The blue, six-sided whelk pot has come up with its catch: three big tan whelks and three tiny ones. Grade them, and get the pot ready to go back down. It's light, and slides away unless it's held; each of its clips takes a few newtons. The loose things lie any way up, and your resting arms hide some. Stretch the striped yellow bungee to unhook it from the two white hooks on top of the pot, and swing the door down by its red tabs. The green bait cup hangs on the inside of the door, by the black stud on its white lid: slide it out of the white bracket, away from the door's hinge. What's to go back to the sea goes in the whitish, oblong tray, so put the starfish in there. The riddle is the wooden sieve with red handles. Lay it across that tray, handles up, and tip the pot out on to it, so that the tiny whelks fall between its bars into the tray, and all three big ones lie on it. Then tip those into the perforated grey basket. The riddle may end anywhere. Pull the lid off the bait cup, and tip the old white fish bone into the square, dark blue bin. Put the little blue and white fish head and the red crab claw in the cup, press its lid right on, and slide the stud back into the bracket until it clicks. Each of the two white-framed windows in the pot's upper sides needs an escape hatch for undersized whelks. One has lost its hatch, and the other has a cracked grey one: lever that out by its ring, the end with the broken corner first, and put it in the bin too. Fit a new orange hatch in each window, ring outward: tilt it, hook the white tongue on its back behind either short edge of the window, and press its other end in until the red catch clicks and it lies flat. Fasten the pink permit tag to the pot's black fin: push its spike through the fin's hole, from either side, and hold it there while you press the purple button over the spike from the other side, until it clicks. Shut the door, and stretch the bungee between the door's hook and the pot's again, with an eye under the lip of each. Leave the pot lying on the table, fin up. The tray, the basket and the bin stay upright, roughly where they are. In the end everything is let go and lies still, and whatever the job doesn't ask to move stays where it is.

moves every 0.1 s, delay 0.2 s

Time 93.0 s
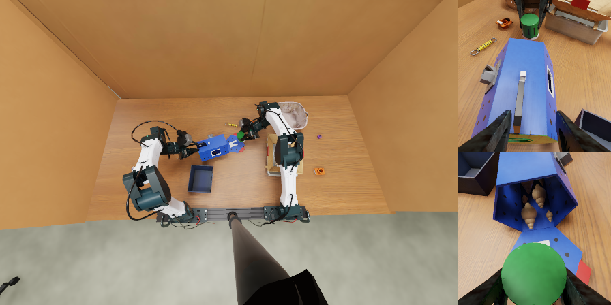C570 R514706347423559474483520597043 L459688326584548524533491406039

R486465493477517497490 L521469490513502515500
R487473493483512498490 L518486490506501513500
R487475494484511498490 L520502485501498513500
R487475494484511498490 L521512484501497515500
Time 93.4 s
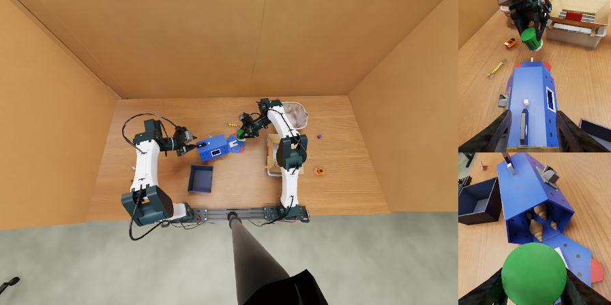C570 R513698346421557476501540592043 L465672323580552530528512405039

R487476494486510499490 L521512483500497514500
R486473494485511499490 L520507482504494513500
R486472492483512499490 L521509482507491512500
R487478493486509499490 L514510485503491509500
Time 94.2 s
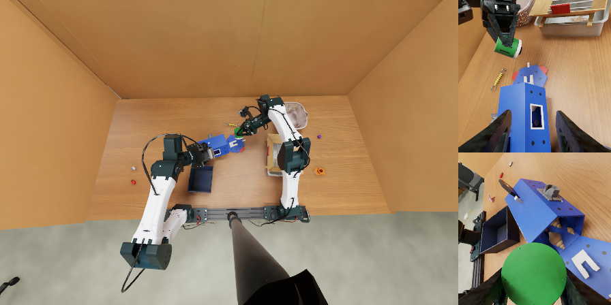C570 R510688343419553477522565573043 L483674309569556546525541412039

R486484488477513499490 L507535505502485502500
R487487488477513499490 L507541520497486502500
R488490489480510499490 L505535524496488503500
R489490488479510498490 L499528517494490503500
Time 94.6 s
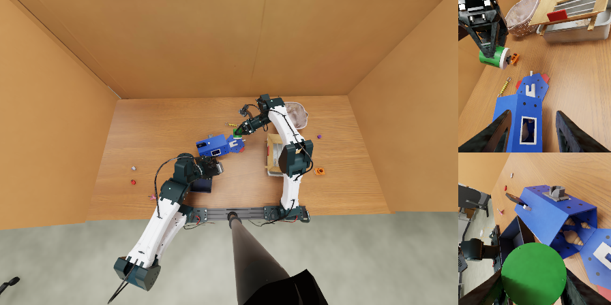C570 R507684341417551479533577554043 L489678305568547557531552421039

R488490487478511499490 L495517511495492503500
R487490486477512499490 L495505509499494502500
R487490485475512498490 L496504508499495502500
R488491484473512498490 L497504508499495502500
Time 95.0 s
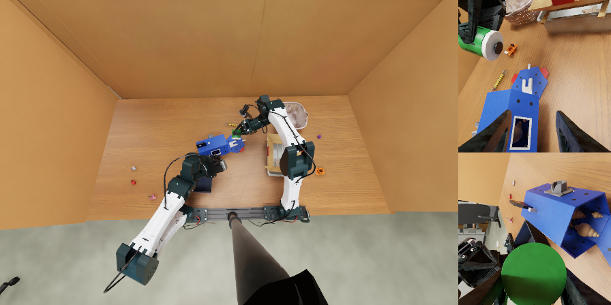C570 R506682338415548479541586531043 L490685308564552557533549419039

R488494485473512498490 L497504508499495502500
R489497484473512498490 L498503507499496501500
R489498484473512498490 L498500505
R489499483472511498490 L499499503
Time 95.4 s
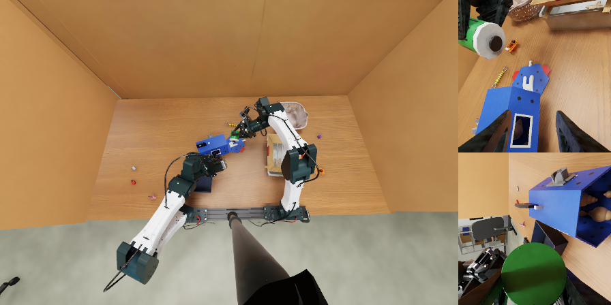C570 R504681335413546480545589507043 L489687309562553558535548419039

R489500483472511499490 L500498501
R489503483472510499490 L500498501
R490505482471510498490 L501498501
R490508482471510498490 L501498501
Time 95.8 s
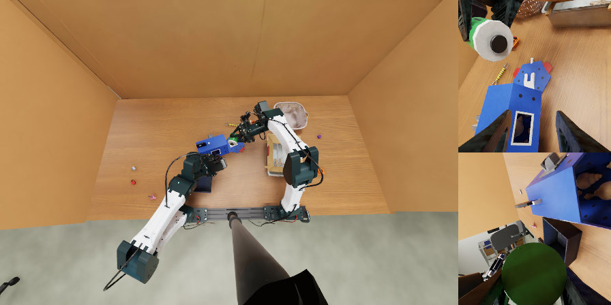C570 R503683332412542480546587480043 L489687309561554559536548420039

R490509482471510498490 L501498500
R491511481470509498490 L501498500
R491513481470508498490 L500498500
R491514482472508498490 L501498500
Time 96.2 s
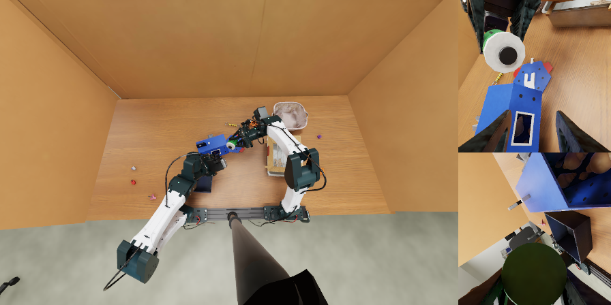C570 R501687328410538480544577453043 L489687309561554559536548420039

R492512483475507498490 L501498500
R492508484478505498490 L500498500
R493503488484503499490 L500498500
R493502490487502499490 L501498500
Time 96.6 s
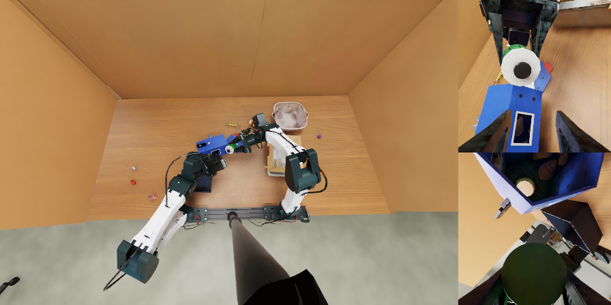C570 R500693324409535479540561432043 L489687309561553559536548420039

R494502490489502500490 L501498500
R494504490489502500490 L500498500
R494505489488502499490 L500498500
R493505489488502499490 L501498500
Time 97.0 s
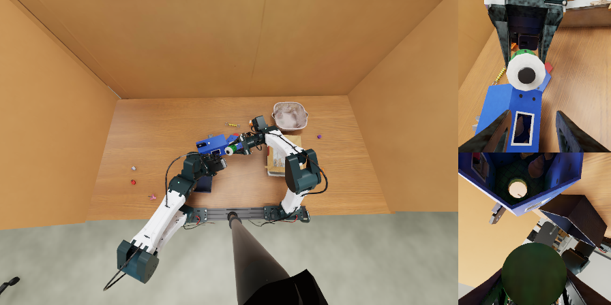C570 R500695322408534479537554424043 L489687309561553559536548420039

R493503490490501500490 L500498500
R494500492493500500490 L500498500
R495498493495499500490 L500498500
R495498494 L501498500
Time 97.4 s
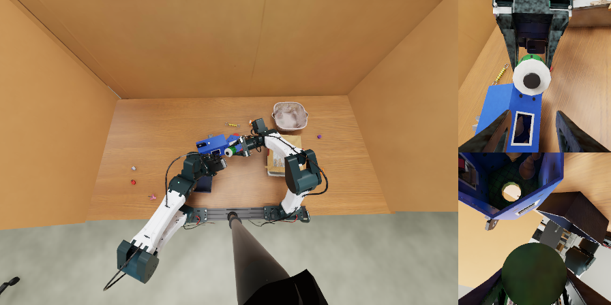C570 R499696321408533479535547419043 L489687309561553559536548420039

R495498495
R495498495
R496498496
R497498498
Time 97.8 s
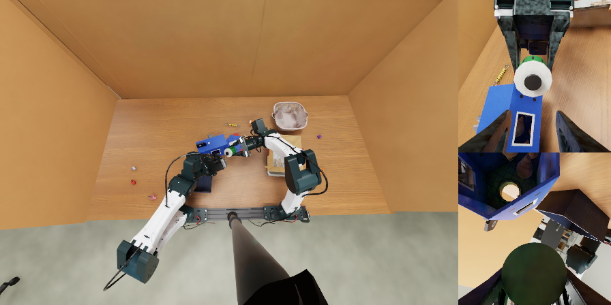C570 R499696320408532478536546419043 L489687310561553559536548420039

R498499499
hold
hold
hold
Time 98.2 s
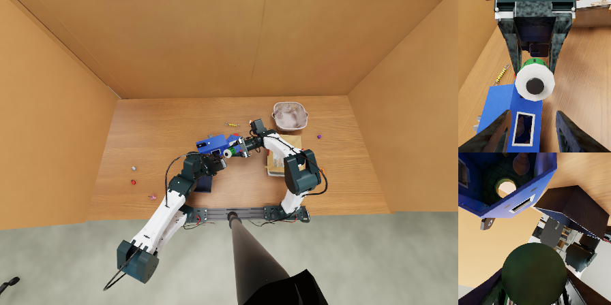C570 R498696319408532477537545419043 L489687310561553559536548420039

hold
L505500502
L510500504
L512503508
L508509510499497501500
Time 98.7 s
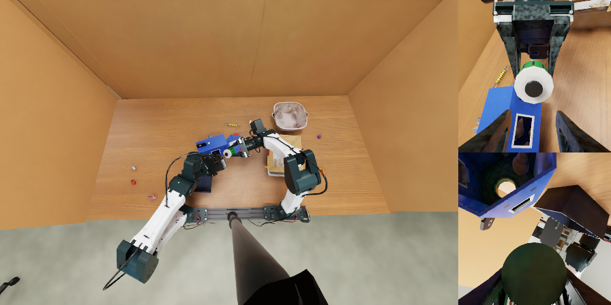C570 R498696319408532477537545419043 L491686309563552558534549420039

L504512510498496502500
L500510508498496502500
L499511507498496502500
L500509508499497501500
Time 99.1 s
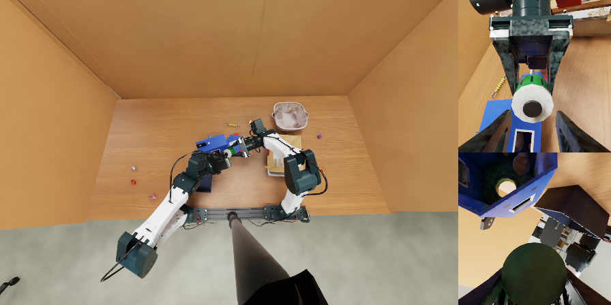C570 R498696319408532477536545419043 L495687311563552558534549420039

L501510508499497502500
L502512508498497502500
L501511507498497502500
L499509506498497502500
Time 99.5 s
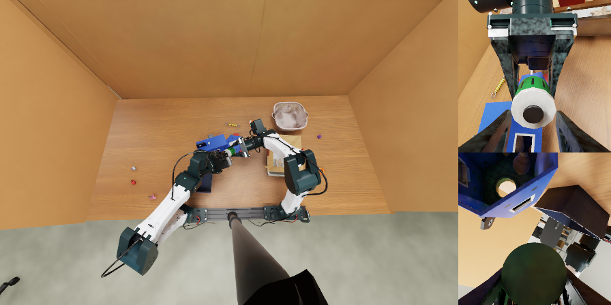C570 R498696320408532477536546419043 L496688313563552558534549420039

L497507505499497502500
L497505504500497501500
L497505504500497501500
L497506503499497502500
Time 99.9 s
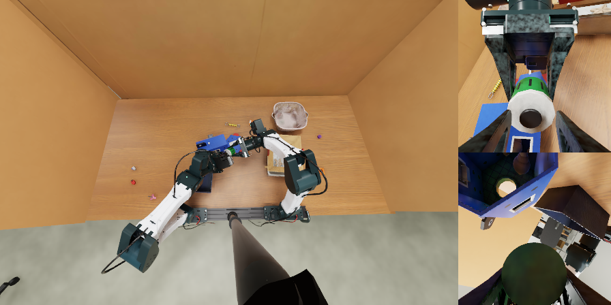C570 R498696320408532477536546419043 L497688314563551558534549420039

L496507503498497502500
L497507502498498502500
L498505501
L498503501
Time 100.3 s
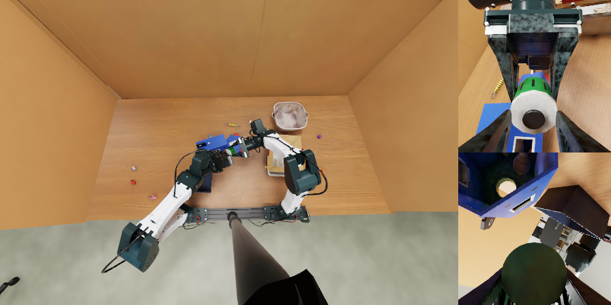C570 R498696320408532477536546419043 L496689314562552559535549420039

L498502500
hold
hold
hold
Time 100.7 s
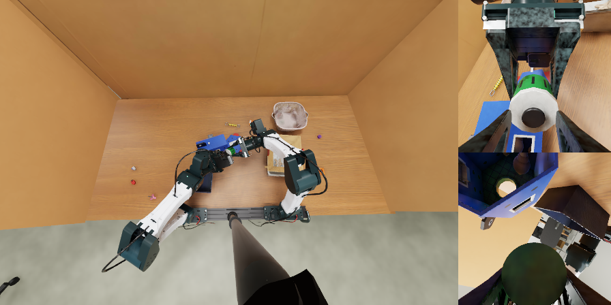C570 R498696320408532477536546419043 L496690314561553559535548420039

hold
L500500500500500500460
L501500500500500500460
L501500499500500500481
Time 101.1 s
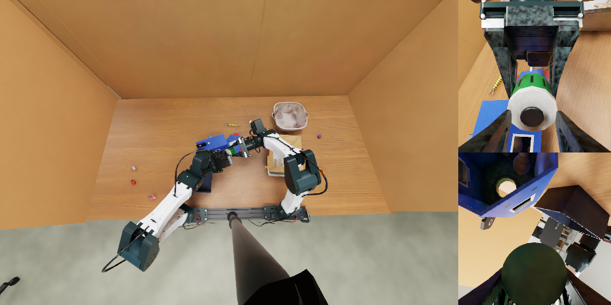C570 R498696320408532477537545419043 L496690315561553559535549420019

L500500499500500500481
L500500499500500500481
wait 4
L498498497
L496496495
L494493493
R502500502 L494491493
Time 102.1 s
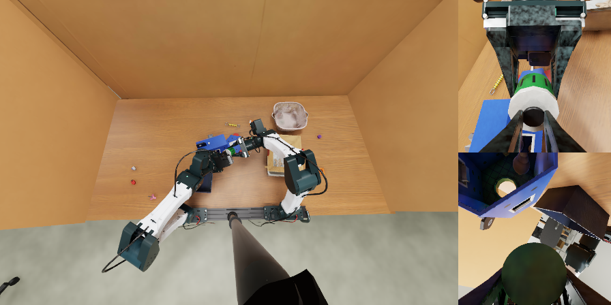C570 R497696319408532476537546419043 L495690314560554559535548420019

R503501503 L494490493
R504502505 L494489492
R505504506501502498490 L494489491
R504502504 L494489493
